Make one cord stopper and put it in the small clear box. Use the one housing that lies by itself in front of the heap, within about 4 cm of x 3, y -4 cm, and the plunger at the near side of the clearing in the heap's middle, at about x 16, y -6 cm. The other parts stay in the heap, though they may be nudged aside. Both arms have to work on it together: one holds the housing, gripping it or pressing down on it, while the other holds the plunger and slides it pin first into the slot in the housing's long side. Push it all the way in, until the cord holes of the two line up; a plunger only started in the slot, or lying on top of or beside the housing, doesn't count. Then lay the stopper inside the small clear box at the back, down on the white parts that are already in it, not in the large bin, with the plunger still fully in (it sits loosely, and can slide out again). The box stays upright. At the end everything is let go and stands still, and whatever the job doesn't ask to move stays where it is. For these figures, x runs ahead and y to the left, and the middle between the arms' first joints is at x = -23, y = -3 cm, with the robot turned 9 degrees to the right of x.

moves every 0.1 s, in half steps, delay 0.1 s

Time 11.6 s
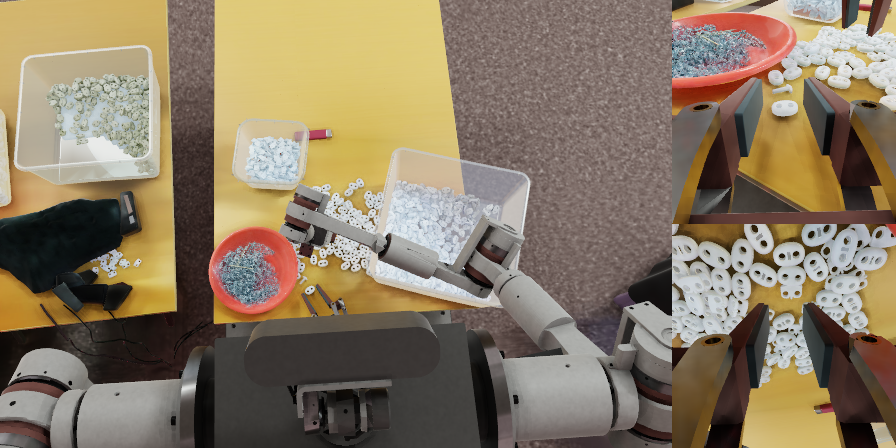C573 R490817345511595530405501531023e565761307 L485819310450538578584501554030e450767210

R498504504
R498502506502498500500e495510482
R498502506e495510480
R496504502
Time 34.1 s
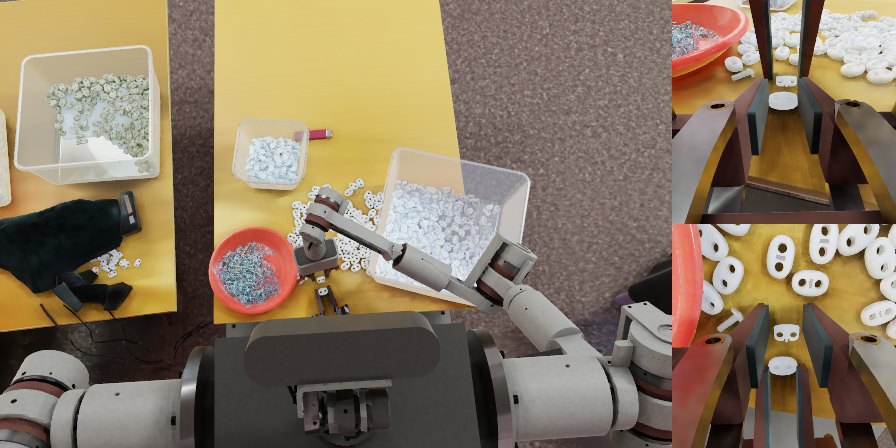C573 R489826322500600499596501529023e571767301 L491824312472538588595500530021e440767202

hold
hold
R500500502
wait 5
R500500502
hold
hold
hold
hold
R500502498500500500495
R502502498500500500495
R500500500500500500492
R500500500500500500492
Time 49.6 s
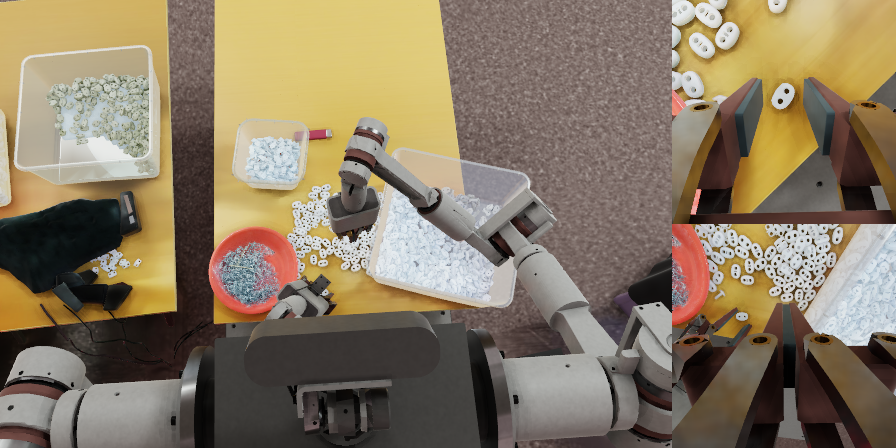C573 R508779331500600499596500528000e573754321 L491821311520593530575505434030e432776218

R518480507 L502500504493514508500
R518480507 L502500502493514508500
R518478507 L502498504493516508500
R518478507 L500500502493516508500e496508550
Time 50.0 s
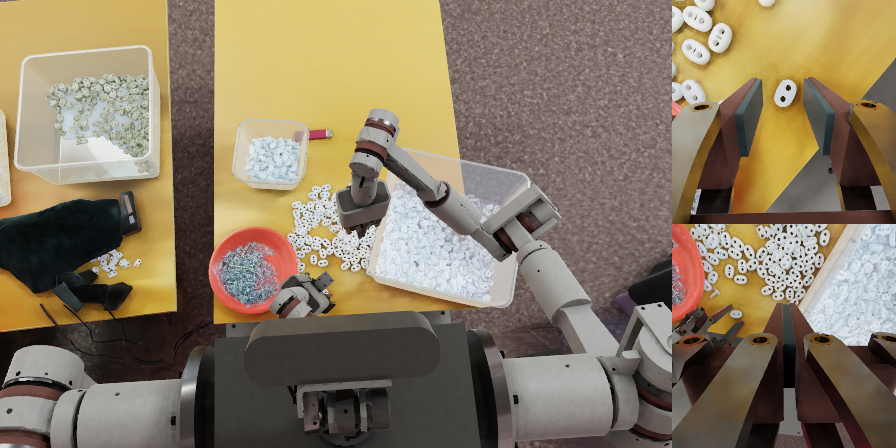C573 R511774332500600499596500528000e574752323 L491821311518596523566506425030e433777226

R518480507 L502500504493514508500e494508550
R518480507 L502498506493514508500
R518480507 L500500504493514508500
R516482507 L500500504495514508500
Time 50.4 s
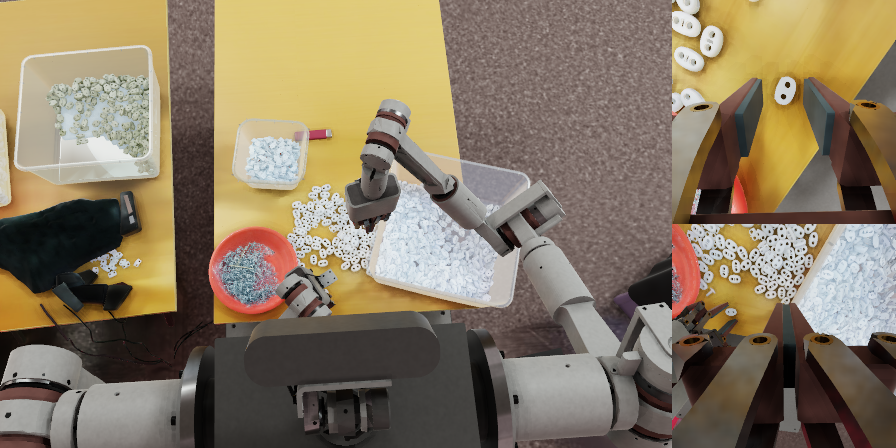C573 R515770333500600499596500528000e575751325 L491822311514598516557505418030e433778235

R514484505 L500500504496512506500
R512486505e492500497 L502500502496510504500e496502534
R510488505e492500497 L502500502496508506500e493502536
R508488503 L500500504496508506500
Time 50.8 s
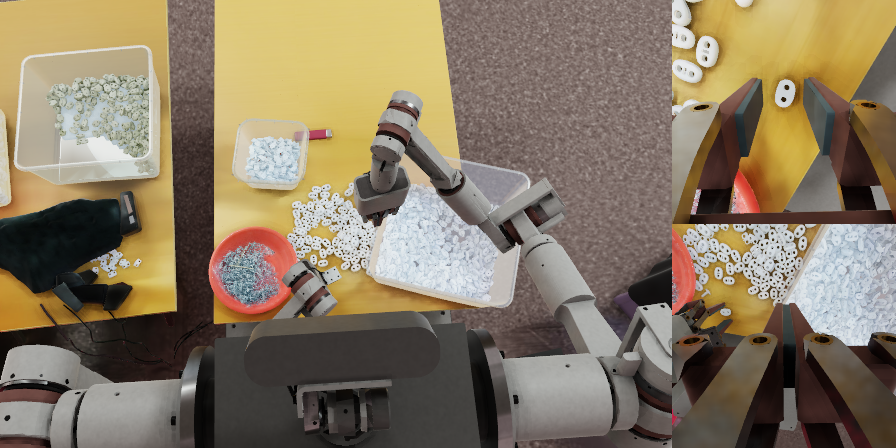C573 R518767335500600499596500528000e575750326 L492821312511599511550504413030e434778241

R510488505 L500500504498508504500
R508490505 L500500502498508504500
R508490503 L500500500498508504500
R508490503 L500500502498506504500
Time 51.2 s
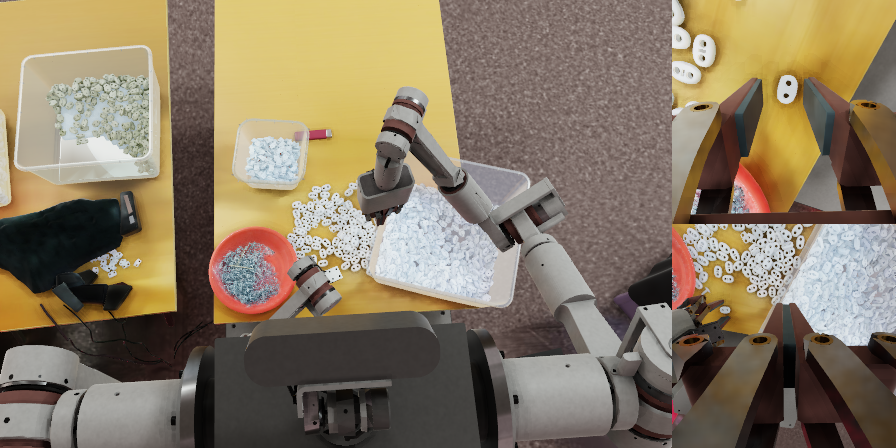C573 R520765335500600499596500528000e575749326 L491822312508599508544503410030e434779246

R506492502 L500500500498506504500e494500524
R506494502 L502500500498506502500e492500524
R506494502 L500500504498504502500
R504496502e492502495
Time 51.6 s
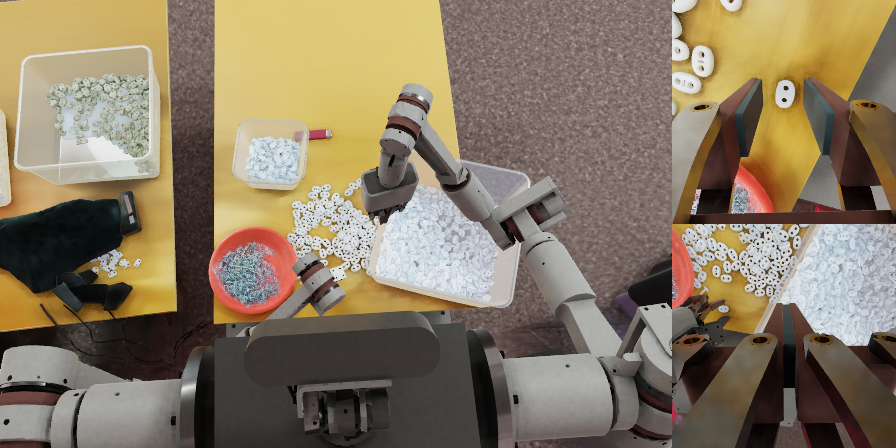C573 R521763335500600499596500528000e575749327 L492821312507600505541502409030e434778250

Re490504493 L500502500498504502500
L500506500498506504500
L500506500500506504500
L500504500500506502500
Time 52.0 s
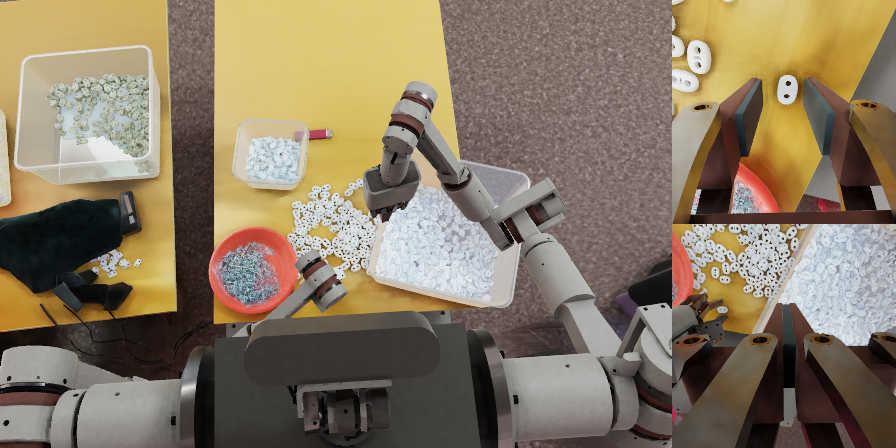C573 R522762336500600499596500528000e575749326 L491823312504600504538502407030e434778251

L500504500498506502500
L500504502
L500504502498504502500
L500506500498506504500e493500516
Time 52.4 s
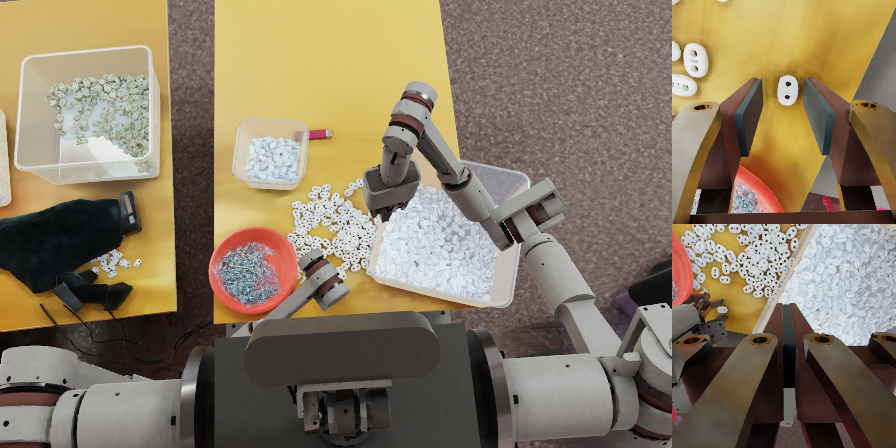C573 R522762336500600499596500528000e575749326 L491824312503600503534501406030e434778253

L500504500e493500516
L500504502500504502500
L500506500500506502500
L500504500500506502500
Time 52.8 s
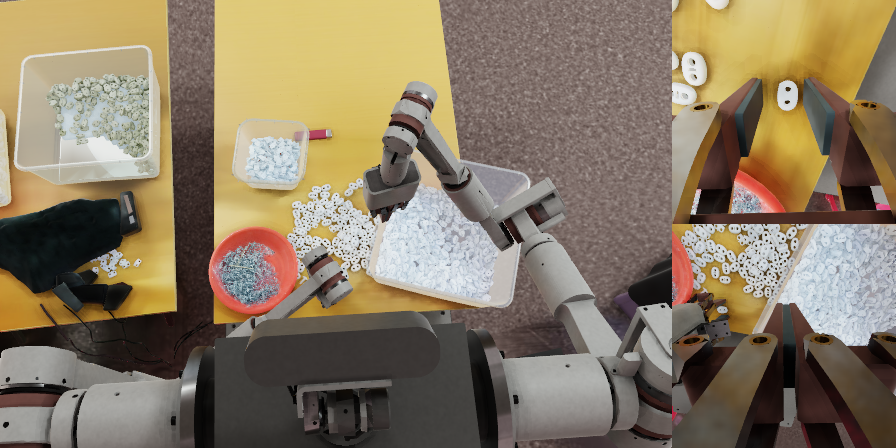C573 R522762336500600499596500528000e575749326 L492824312502600502531501405030e434778255

L500504500498504504500
hold
hold
hold
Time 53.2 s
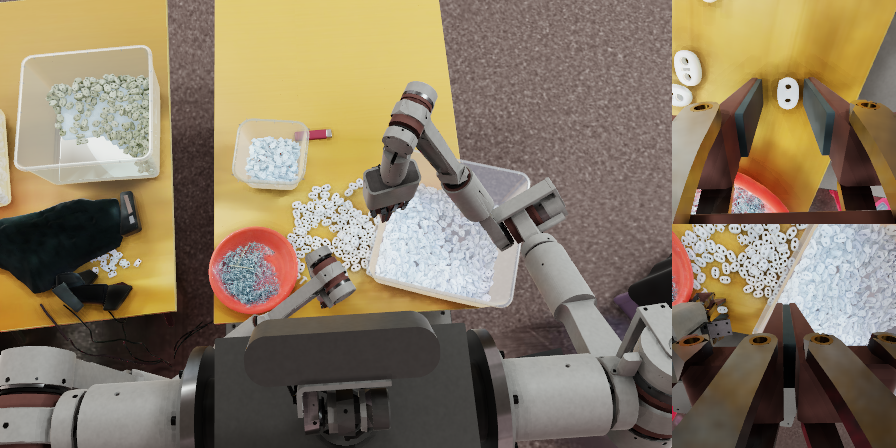C573 R522762336500600499596500528000e575749326 L491825312500600501529501404030e433778256

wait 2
L500500500500502500495
L500500500500502500495
L498502500500500500492
L500500500500500500492
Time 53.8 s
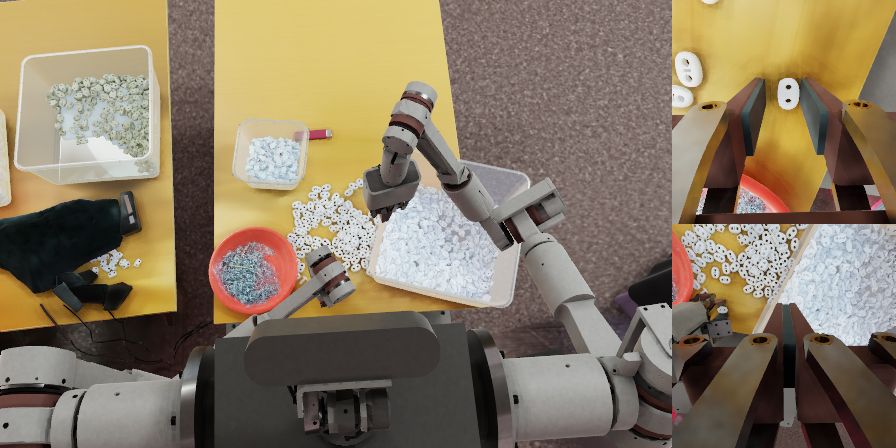C573 R522762336500600499596500528000e575749326 L491825312500600501528501404024e433778257

L500500500500500500492
L500500500500500500492
L500500500500500500493
L500500500500500500494
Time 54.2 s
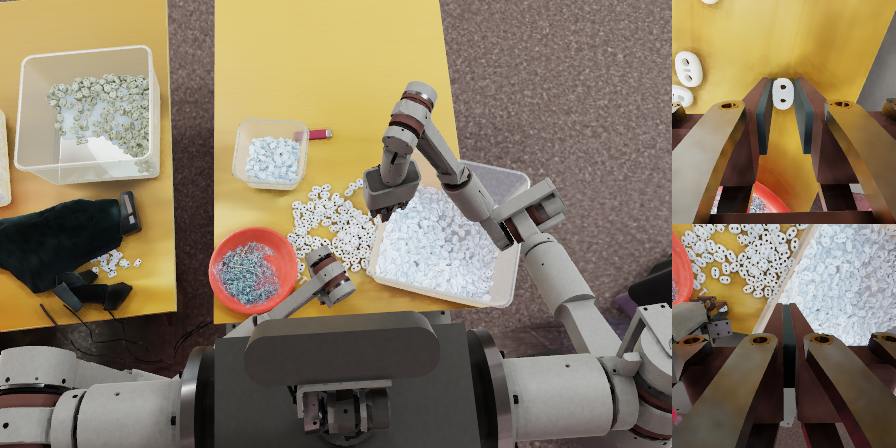C573 R522762336500600499596500528000e575749326 L491825312500600501528501404014e433778257

L500500500500500500495
L500500500500500500495
L500500500500500500495
L500500500500500500506
hold
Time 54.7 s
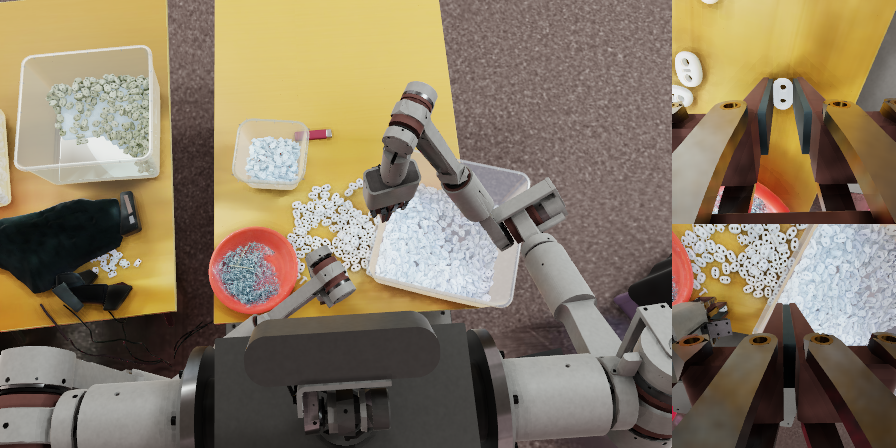C573 R522762336500600499596500528000e575749326 L491825312500600501528501404014e434778257

hold
hold
L500488500
L500476500
L500472502
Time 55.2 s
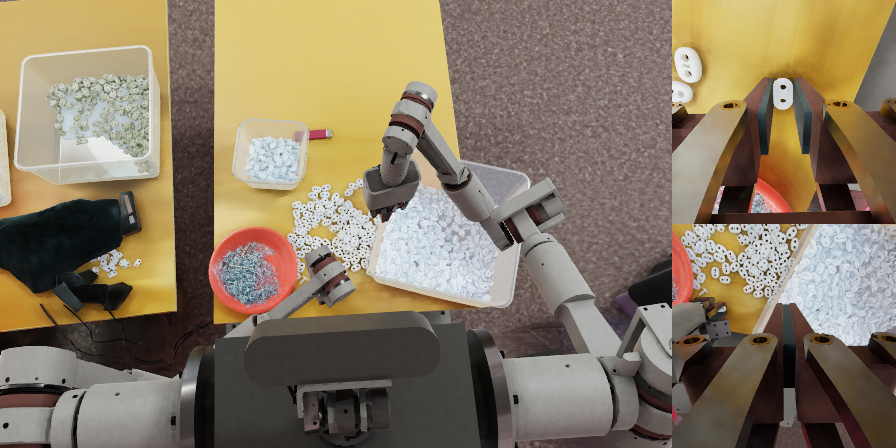C573 R522762336500600499596500528000e575749326 L491824312499600500528500404014e434778257

L500480502
L500480506
L497476510
L495474512
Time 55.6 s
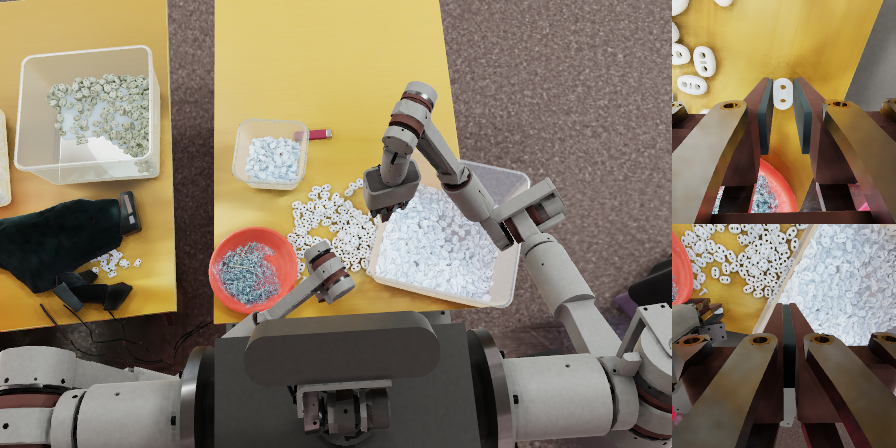C573 R522762336500600499596500528000e575749326 L491819313499600500528501404014e435777258

L495474512
L495474512
L495476512e494496524
L495478512e492496528
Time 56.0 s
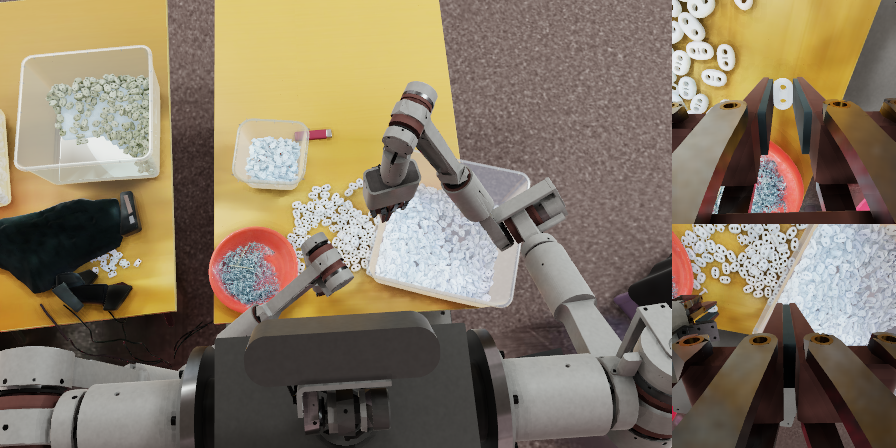C573 R522762336500600499596500528000e575749326 L490814315500600500528500404014e437776262

L495476514
L495474514
L495474514
L495474514
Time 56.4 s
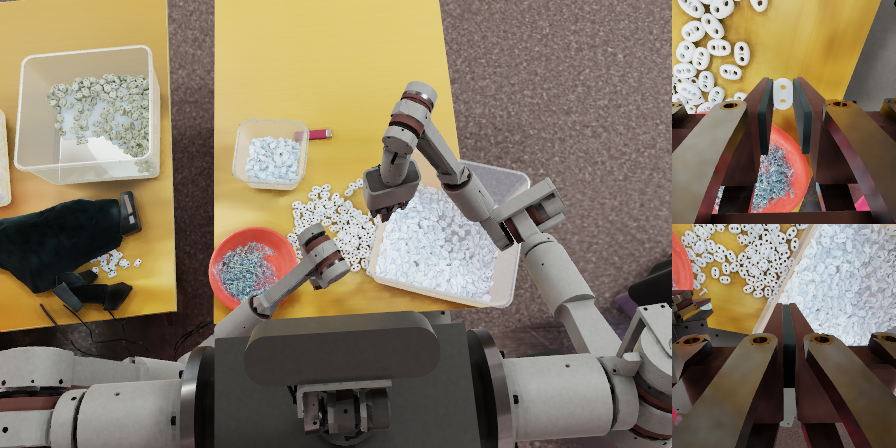C573 R522762336500600499596500528000e575749326 L488809317499600500528501404014e437775266

L493476514e494494528
L495480512e490496527
L493480514
L493478512
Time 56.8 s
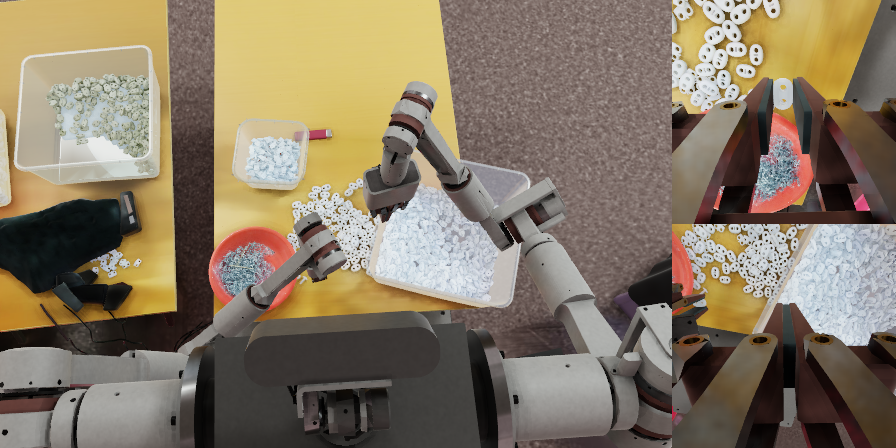C573 R522762336500600499596500528000e575749326 L488804320500600500528500404014e437774271

L495476514
L495474514
L495474514e492492531
L495476514e487490535
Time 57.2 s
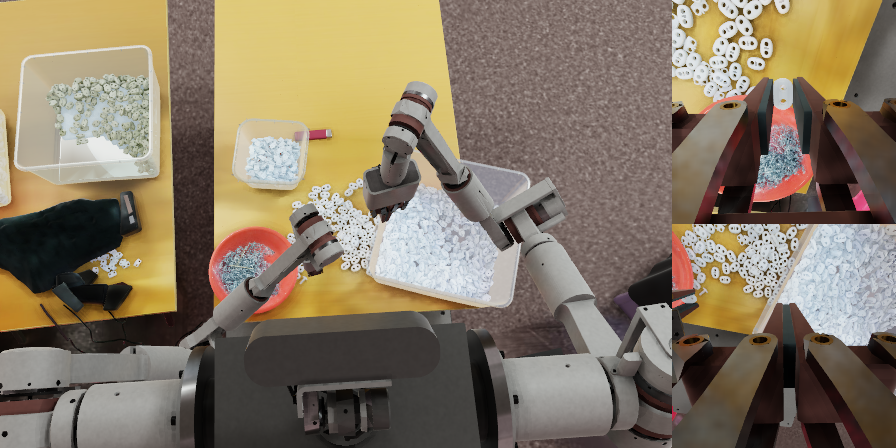C573 R522762336500600499596500528000e575749326 L486799322500600500528500404014e438772275

L493480514
L495480512
L495476512
L493474514
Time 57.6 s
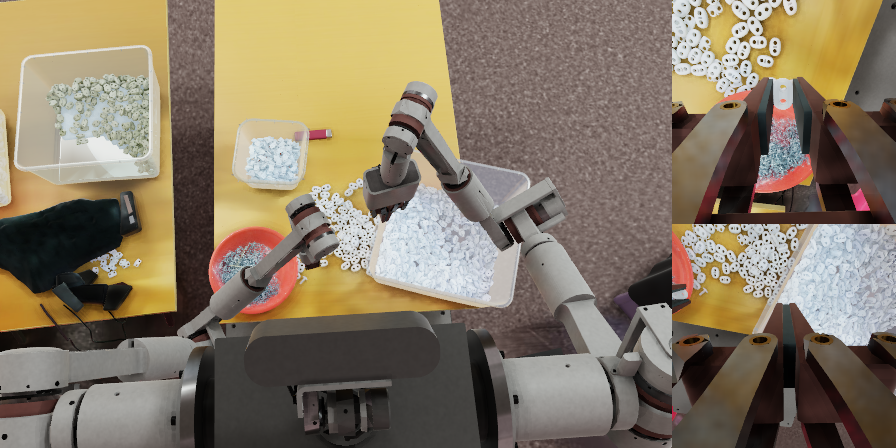C573 R522762336500600499596500528000e575749326 L485795324499600500528501404014e437770280

L493474514e490488533
L495476514e485488537
L493476518
L495480512
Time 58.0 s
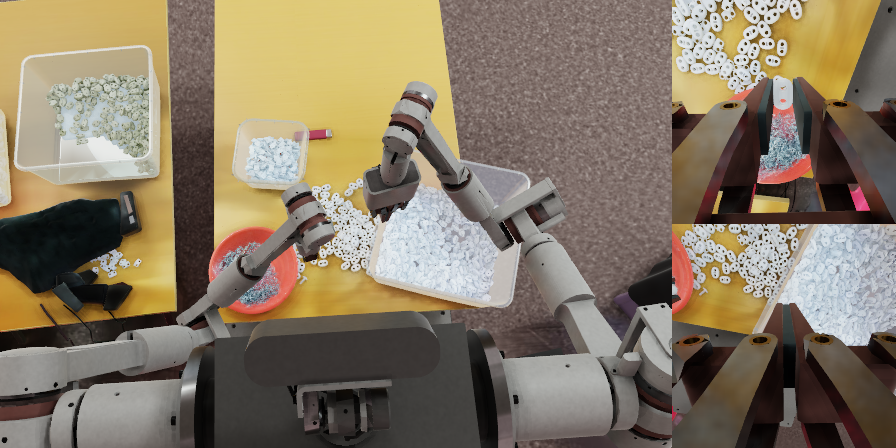C573 R522762336500600499596500528000e575749326 L484789327500600500528500404014e437768286

L498490506
Le491498507
Le491500507
hold
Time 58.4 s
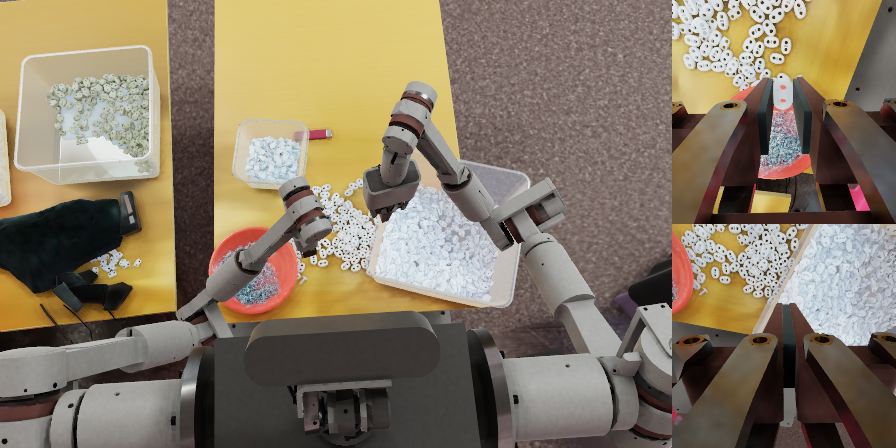C573 R522762336500600499596500528000e575749326 L484787328500600500528500404014e437767288

hold
hold
L499502512500494500500e498498506
L495506546502478502500e494488524
L488510589504460504500e493476546
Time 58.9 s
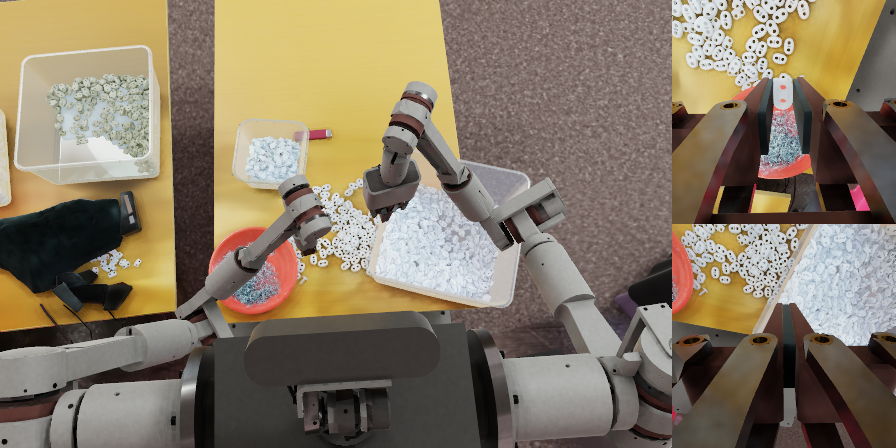C573 R522762336500600499596500528000e575749326 L483787330500600501533501405014e436766290

L477512625504444506500e491464564
L465510650504432506500e491452576
L454504661504424504500e488442581
L448498661502420500500e488434581
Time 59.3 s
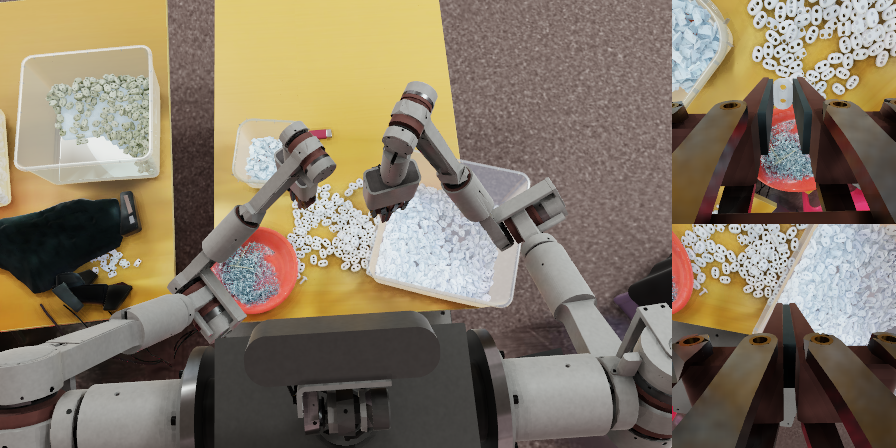C573 R522762336500600499596500528000e575749326 L478790357495600502571505429014e434758302

L447494653502422496500e491432576
L448490633502430494500e491434566
L456486605500440494500e492440554
L469488576498454494500e495450540
